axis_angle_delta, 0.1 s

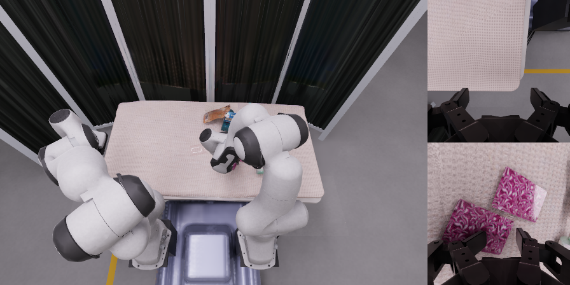R 364 -149 19, 1 -43 -90, 1 -90 43, 44. L 280 470 236, -1 0 -100, -100 -1 1, 85. Camera -194 -38 1204, 50 -1 -86, 0 -100 1

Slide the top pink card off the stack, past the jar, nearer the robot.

right position: -4.8 5.2 -0.7; rotation: 0.78 0.24 -0.59 0.9; gripper: 4.4
